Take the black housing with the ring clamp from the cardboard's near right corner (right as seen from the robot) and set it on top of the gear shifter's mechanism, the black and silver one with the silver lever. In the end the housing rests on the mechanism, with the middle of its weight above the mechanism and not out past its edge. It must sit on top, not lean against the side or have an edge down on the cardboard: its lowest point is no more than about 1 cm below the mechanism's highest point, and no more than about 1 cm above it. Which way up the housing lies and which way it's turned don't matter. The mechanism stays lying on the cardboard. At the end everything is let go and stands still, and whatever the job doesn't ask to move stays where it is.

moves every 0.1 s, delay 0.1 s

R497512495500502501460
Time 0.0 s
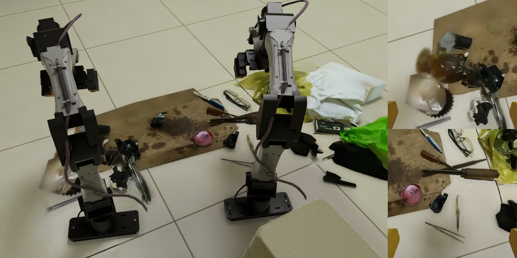C545 R549671479492589544599502514094 L414672460494590544599499516094

R495525490499504502460
R493532486500507503467
R491530484502509504485
R491530484502511505493
R492532486501513505500
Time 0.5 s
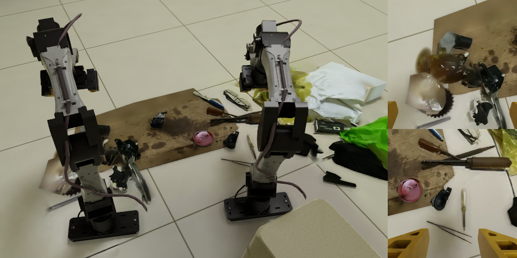C545 R546687475491590542599506509041 L414672460494590544599499516094

R493534489500514506500
R493534490500515506500
R493535492501515506500
R493535494502515506500
R494536496501515506500
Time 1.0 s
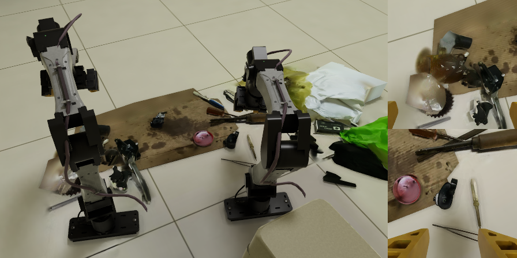C545 R543704471492590542599512494041 L414672460494590544599499516094

R495534499501514506500
R496531502501512505500
R497525504501510504500
R497520504501508503500
R498515503501506502500
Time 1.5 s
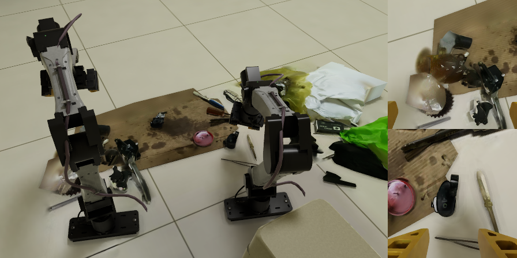C545 R541718472492590543597518482041 L414672460494590544599499516094

R498513503500505501500
R499510505501504501500
R499509506
R499508505
R499508504
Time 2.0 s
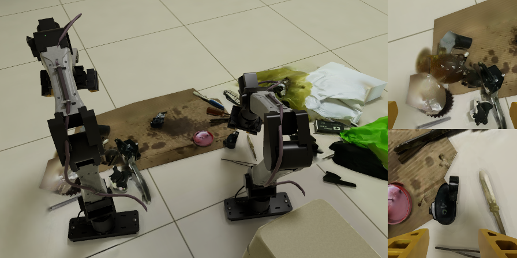C545 R540723473492590543596519479041 L414672460494590544599499516094

R499507504
R499507504
R499505504
R500502503
R500500502
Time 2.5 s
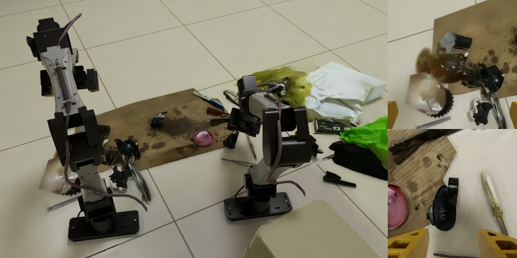C545 R540726474492590543596519479041 L414672460494590544599499516094

R500499502
R500499502
R500499502
R500499503
R500498503
R500499502
hold
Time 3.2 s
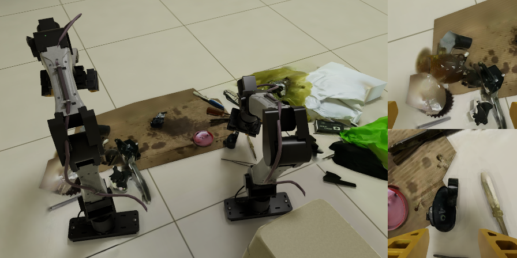C545 R540726474492590544596519479041 L414672460494590544599499516094

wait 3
R499507506
R497515510
R498522509
R498522506498501500500
R499518506
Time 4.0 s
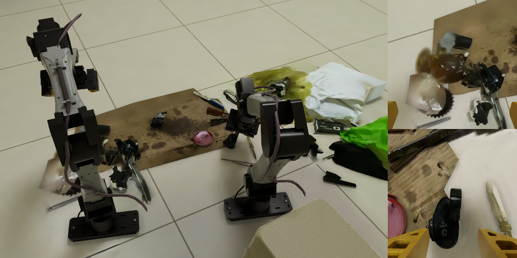C545 R539732478492589545596519478041 L414672460494590544599499516094

R499511504
R500509502
R500508502
R500509503
R500509502
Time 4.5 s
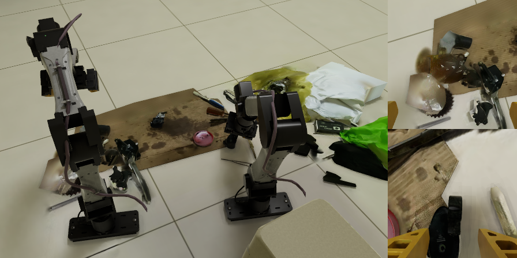C545 R539736480492589545596519478041 L414672460494590544599499516094

R500508502
R500508502
R500506502
R500505500
R500503500
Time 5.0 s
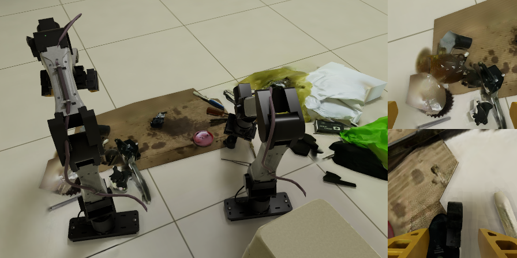C545 R539738481492589544596519478041 L414672460494590544599499516094

hold
hold
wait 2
R500500500500500500495
R500500499500500500495
R500500500500500500490
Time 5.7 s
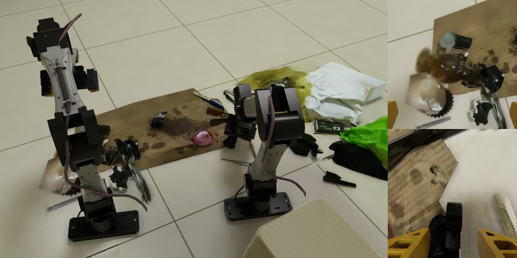C545 R539739481493589544596519477036 L414672460494590544599499516094

R500500500500500500490
R500500500500500500490
R500500500500500500490
R500500500500500500490
R500500500500500500490
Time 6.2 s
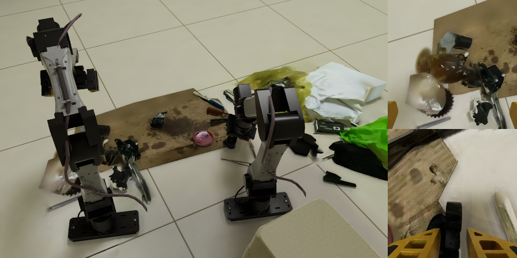C545 R539739481493589544596519477017 L414672460494590544599499516094

R500499500500500500492
R500499500500500500493
R500500500500500500495
R500500500500500500495
R500500500500500500495
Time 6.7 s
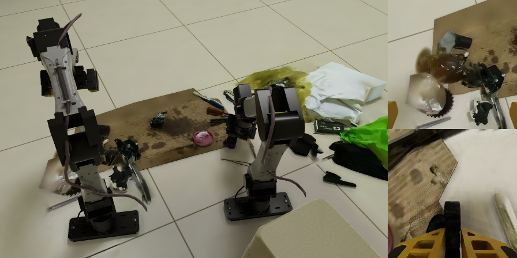C545 R539739481493589544596519477011 L414672460494590544599499516094

R498490500504500500505
R497480501508500501500
R483466505505498501500
R470454510501497501500
R460458518501494502500
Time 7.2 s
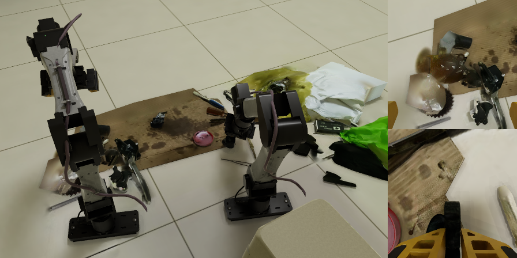C545 R534734479492590542597518481011 L414672460494590544599499516094

R458463526504493503500
R461478519501492502500
R461485516500490502500
R459485517502489503500
R459486516502488504500
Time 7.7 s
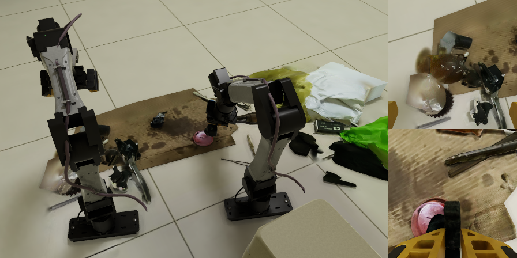C545 R518727486484590541598520494011 L414672460494590544599499516094

R456487516502487505500
R454487517503485506500
R451487518503484506500
R453488516503485506500
R457488515503487505500
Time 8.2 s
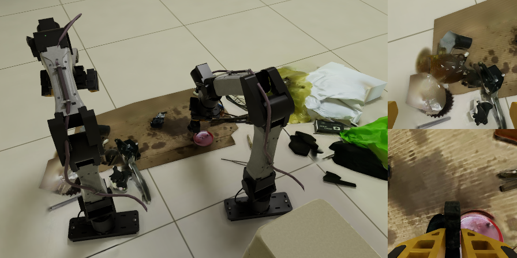C545 R501727491475589538597523510011 L414672460494590544599499516094

R464489513502489505500
R469488513502490504500
R474488511502492504500
R480488509503493504500
R482489507502494504500
